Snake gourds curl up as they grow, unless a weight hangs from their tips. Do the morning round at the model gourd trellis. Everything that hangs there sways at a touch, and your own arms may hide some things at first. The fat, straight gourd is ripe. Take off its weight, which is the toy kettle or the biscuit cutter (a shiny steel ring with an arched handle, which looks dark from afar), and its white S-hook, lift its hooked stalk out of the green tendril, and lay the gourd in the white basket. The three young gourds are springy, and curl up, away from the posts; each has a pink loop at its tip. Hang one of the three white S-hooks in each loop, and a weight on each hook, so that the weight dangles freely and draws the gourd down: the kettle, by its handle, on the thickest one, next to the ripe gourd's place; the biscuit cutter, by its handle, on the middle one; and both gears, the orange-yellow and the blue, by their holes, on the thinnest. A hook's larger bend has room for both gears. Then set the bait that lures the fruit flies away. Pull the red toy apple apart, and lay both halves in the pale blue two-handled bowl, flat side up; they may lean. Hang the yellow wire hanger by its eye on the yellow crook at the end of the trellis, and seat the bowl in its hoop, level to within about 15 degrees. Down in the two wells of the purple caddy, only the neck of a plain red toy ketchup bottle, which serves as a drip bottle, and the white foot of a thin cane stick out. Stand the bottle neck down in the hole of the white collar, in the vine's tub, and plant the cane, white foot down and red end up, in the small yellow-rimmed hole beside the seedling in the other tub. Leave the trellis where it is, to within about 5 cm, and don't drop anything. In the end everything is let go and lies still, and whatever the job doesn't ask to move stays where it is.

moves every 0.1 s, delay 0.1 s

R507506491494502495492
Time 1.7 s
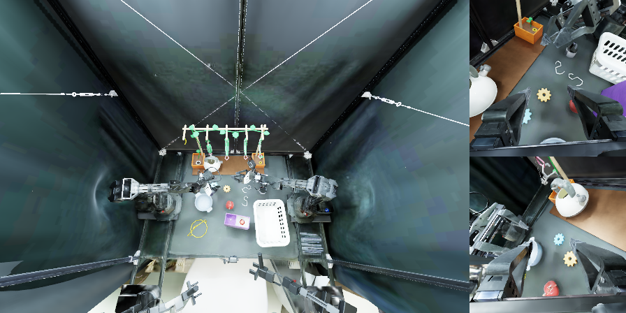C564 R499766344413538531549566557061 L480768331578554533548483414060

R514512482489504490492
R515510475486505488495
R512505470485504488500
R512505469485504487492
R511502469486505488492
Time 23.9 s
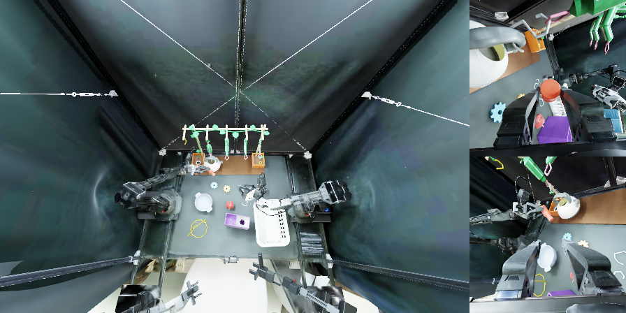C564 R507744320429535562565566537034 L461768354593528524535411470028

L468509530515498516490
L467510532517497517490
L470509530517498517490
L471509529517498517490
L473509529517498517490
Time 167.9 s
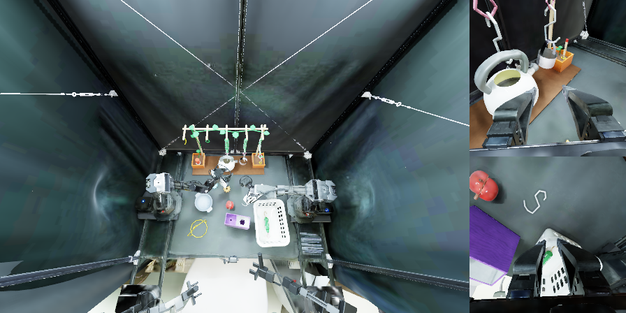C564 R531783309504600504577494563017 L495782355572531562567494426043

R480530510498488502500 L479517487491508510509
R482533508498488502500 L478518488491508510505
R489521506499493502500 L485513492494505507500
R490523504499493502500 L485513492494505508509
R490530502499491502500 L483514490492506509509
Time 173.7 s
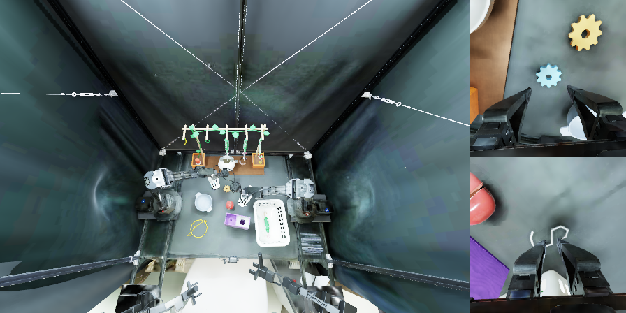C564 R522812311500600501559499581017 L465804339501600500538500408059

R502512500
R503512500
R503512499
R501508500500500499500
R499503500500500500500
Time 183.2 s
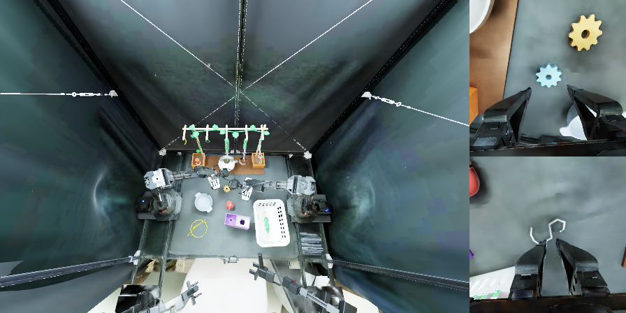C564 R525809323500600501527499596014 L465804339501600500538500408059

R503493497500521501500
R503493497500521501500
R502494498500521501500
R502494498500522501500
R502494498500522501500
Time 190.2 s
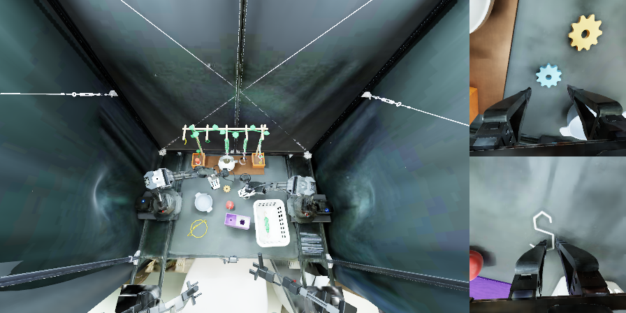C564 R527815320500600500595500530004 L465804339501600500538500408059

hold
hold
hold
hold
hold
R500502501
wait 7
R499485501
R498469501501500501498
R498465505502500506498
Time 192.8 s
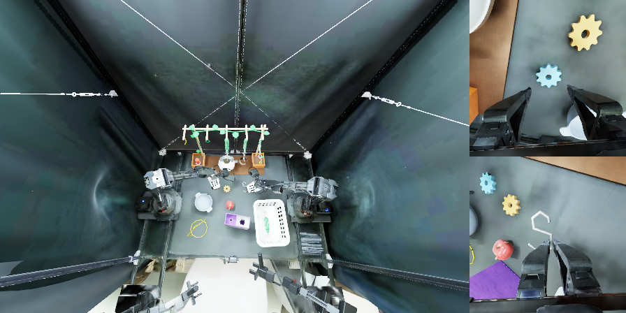C564 R525798331452586518584538539003 L465804339501600500538500408059

R497485520512499519498
R498488520513499518498
R498490521513499517498
R498489522514500517498
R498489522514500517498
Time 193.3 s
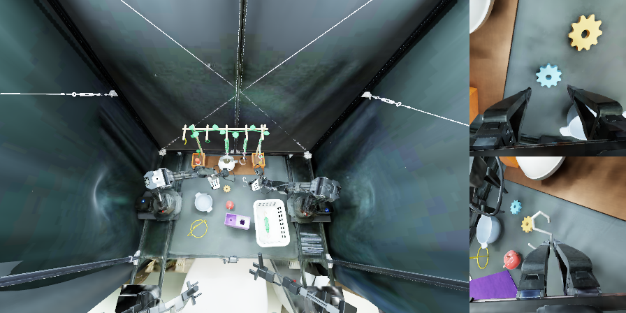C564 R523793339430564531570551550003 L465804339501600500538500408059

R498489521515500517498
R499488521515500516498
R499488522516501516498
R499488521516501515498
R498485521517502516498
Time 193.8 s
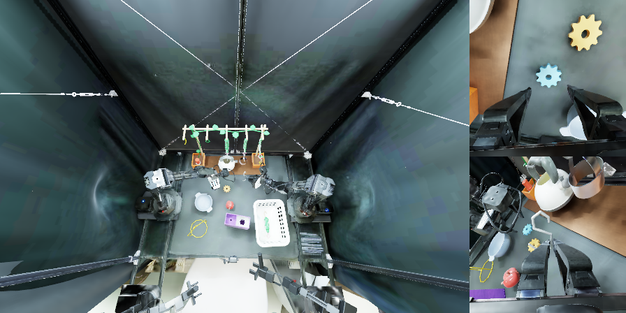C564 R521786348417536543556554563003 L465804339501600500538500408059

R497482521517502516498
R498487517514502513498
R500491515510502510498
R499494512508502507498
R499494512508502506498
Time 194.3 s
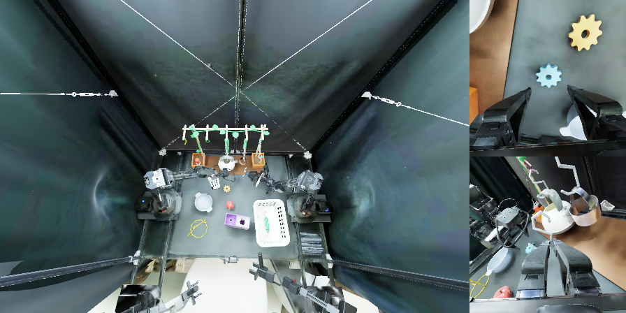C564 R521781355414510550547551572003 L465804339501600500538500408059

R498494511507502506498
R499495509505502504498
R500494506503501503498
R500493504
R500495503
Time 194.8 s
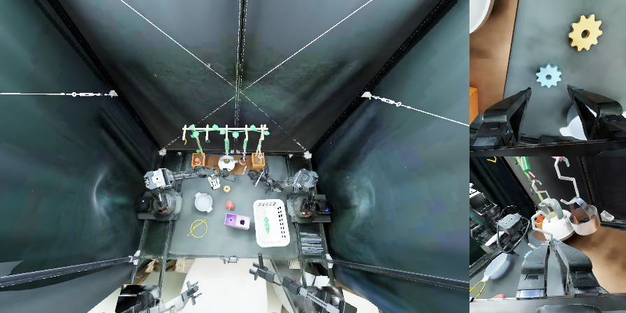C564 R520780357414501551545548575003 L465804339501600500538500408059

R500495503
R500495503
R500495503
R500495503
R500495503
R500495503
R500496503
R500495503
R500495503
R500496502
R500496503
R500496502
R500496502
R500495503
R500495502
R500496502
R500496502
R500496502
R500496502
R500496502
R500495502
R500495502
R500496502
R500496503
R500495502 L500510499
R500496502 L499518497499500501500
R500495502 L498518497
R500495502 L497517496
R500496503 L498515498
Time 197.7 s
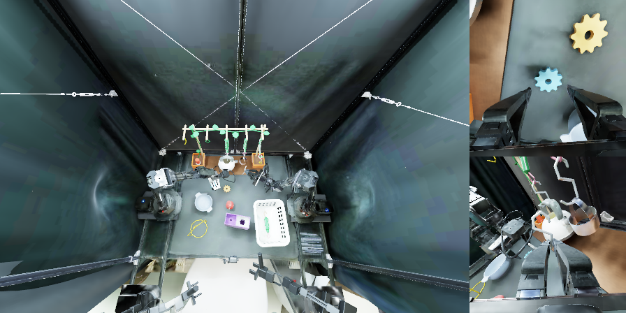C564 R520779357414501551545548575003 L465808339500600499538499408059

R500496502 L498513498
R500496502 L498511498
R500496502 L498510498
R500495502 L498510499
R501497502 L498509498
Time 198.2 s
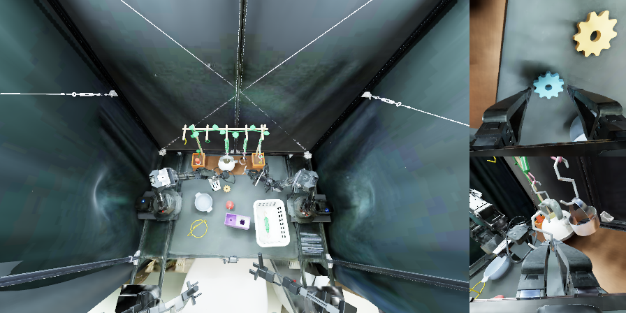C564 R520779357414501551545548575003 L465813338501600499538499408060

R500496502 L499504499
R500496502 L501500500
R500496502 L501500500
R500496502
R500497501
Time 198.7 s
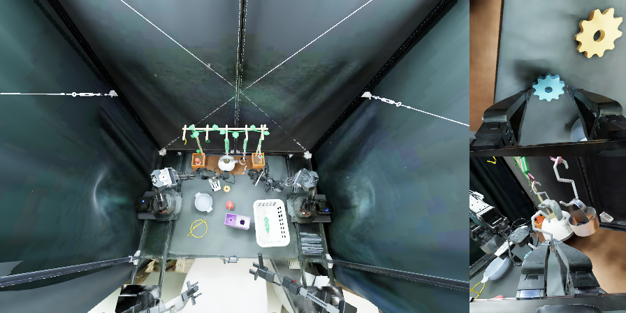C564 R520779357414501551545548575003 L465814338500600499538499408060

R500497501
R499496501
R499497501 L501498500
R500498501
R500498500
R500498500
R500498501
R500498500
R500498501
R500498501
R499498500
R500498501
R500498501
R500498501
R500498501
R500498501
R500498501
R500498501
R500498501
hold
R500498501
R500498501
R500498501 L500500500501500499478
L501500500501500499478
L500500499500500500487
R500498500 L498501500500500501487
R500498500 L498501500500500501487
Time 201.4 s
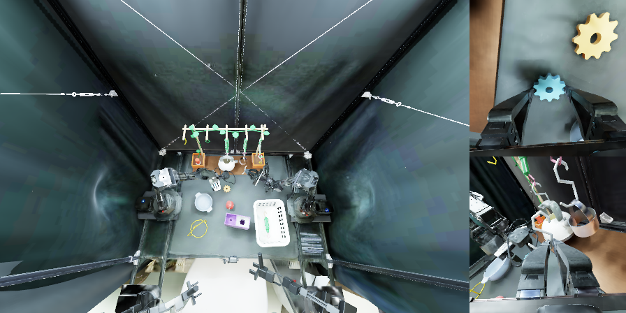C564 R520778357414500551545548575003 L466814338500600499538499407051

R499498500
hold
L498501500
L498501500
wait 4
L502486500500500499490
L504471500
L518460503504501497490
L532456505506501495490
L540456503509502495490
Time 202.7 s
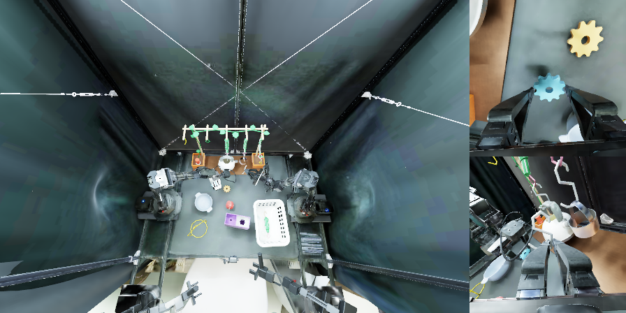C564 R520778358414500551545548575003 L470803339502600502538501407051

L544455502510502494490
L545455501511503494490
L545455501511503494490
L546458504511502494490
L547461506510502494490
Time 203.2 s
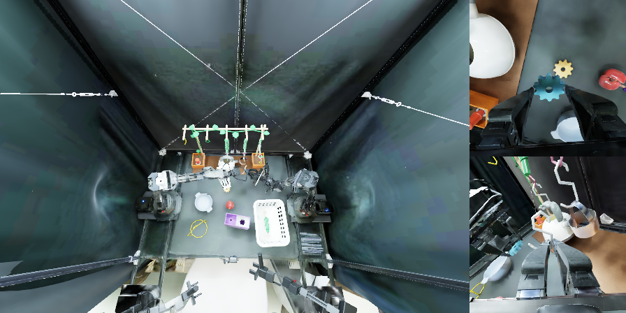C564 R520778358414500551545548575003 L488785339511598516536512407051

L549464509510501494490
L550467512510501494490
L542474511508501495490
L531483509506500497490
L522489508504500498490
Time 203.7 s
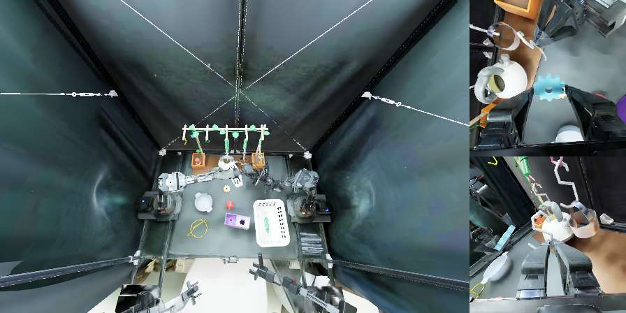C564 R520778358414500551545548575003 L508770343520594529535521409051

L517491507503500499490
L514493506
L512494505502501499490
L511496504
L510496504502501499490
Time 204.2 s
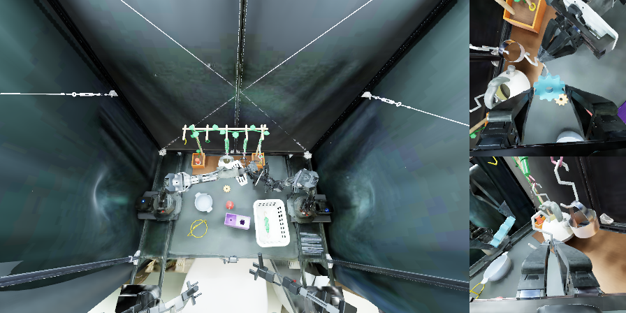C564 R520778358414500551545548575003 L514767345521592532537523410051

L506497503
L502502503
L501505502501501501490
L500506502
L499505502
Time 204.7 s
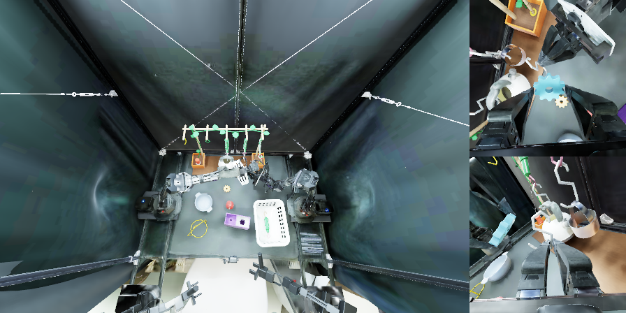C564 R520778358414500551545548575003 L516766346522592533537523410051

L499505502
L500503501
L500503501
L500503502
L500502502
L500502502
L500502502
L500502502
L500502502
L500502501
L500503501
L500502502
L500502502
L500502502
L500502502
L500502501
L500502501
L500502502
L500502502
L500502502
L500502502
L500502502
L500503501
L500502501
L500511504500500502490
L501518505
L500520505499501503490
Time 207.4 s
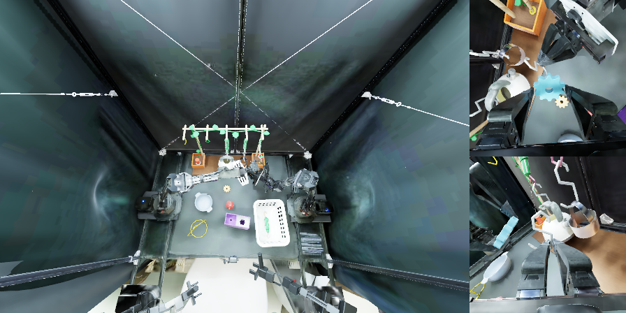C564 R520778358414500551545548575003 L516769346521592532536524410051

L500517507
L500516507
L499513509
L499512509500501501490
L499509509
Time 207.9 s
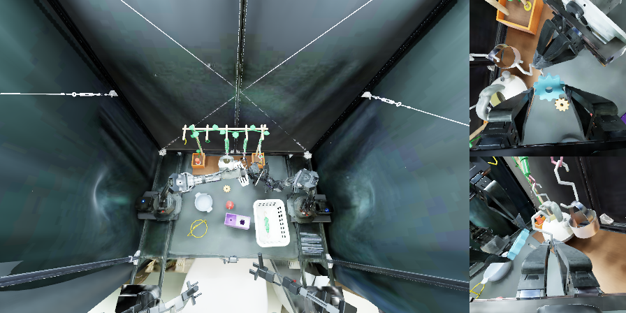C564 R520778358414500551545548575003 L516774346520593532534524409051

L500503507501500500490
L500496505
L500496504
L501497504
L501498504
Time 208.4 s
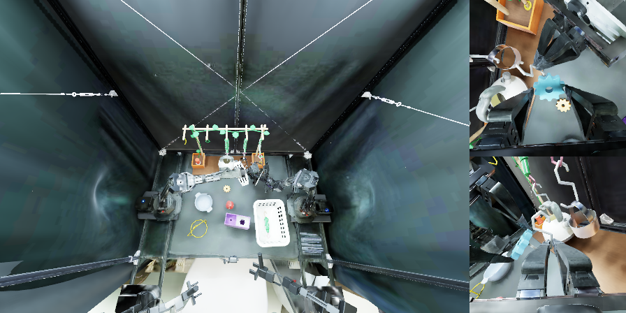C564 R520778358414500551545548575003 L516775347520593532533524409051

L501498505
L501499504
L501499504
L501498504
L501499504
L501499504
L501499504
L501498504
L500499504
L500499504
L500500503
L500500503
L500500503
L500499503
L500500503
L500499503
L500499503
L499501503
L500499503
L500500502
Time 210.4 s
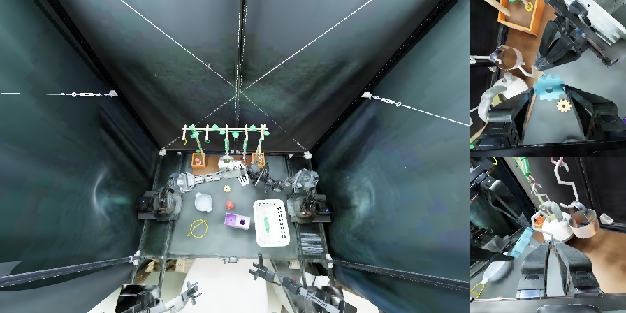C564 R520778358414500551545548575003 L516774348520593532534524409051

hold
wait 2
L497506500501500499490
L495510500503500499490
L495510500505500498490
L496505500507500495490
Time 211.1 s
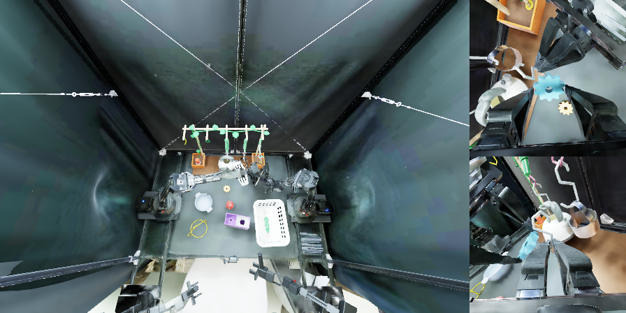C564 R520778357414500551545548575003 L516778349521591535534527410051

L498504498511500492490
L498504498515500491490
L498505498517500491490
L497506499517501491490
L498506500516501491490
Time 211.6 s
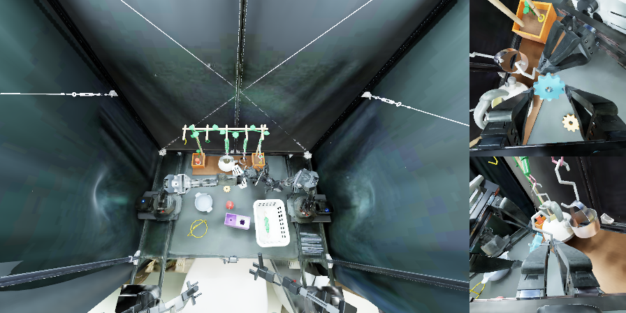C564 R520778357414500551545548576003 L517781350532578554540541418051

L498506500515501492490
L498504499510502495490
L499499498505501498490
L503495497501501498490
L503495497
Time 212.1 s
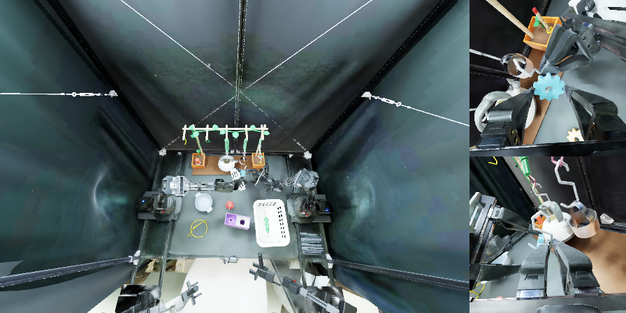C564 R520778357414500551545548575003 L517782351539567563542548423051

L502495497
L502496496
L501497496
L501497497
L501497497
L501497497
L501497496
L501496497
L501496496
L501496497
L501496497
L502496496
L501497497
L501496497
L501495496
L501495497
L501496497
L501497497
L501497497
L501496497
L501497497
L501497497
L501496497
L501496497
L501496497500500499514
L501497497500500499510
L501497498501500499507
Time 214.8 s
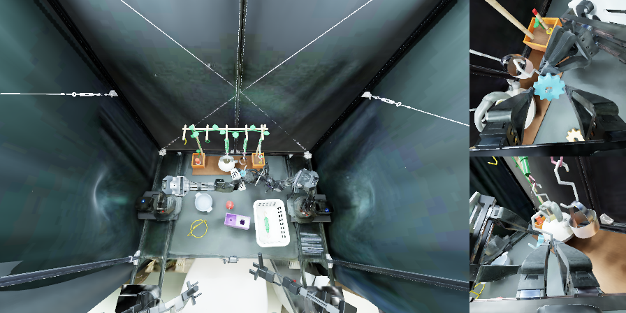C564 R520778358414500551545548575003 L518781351539567563542548423059

L500497498
L500497498
L500498498
L496490489
L491482480500501499500
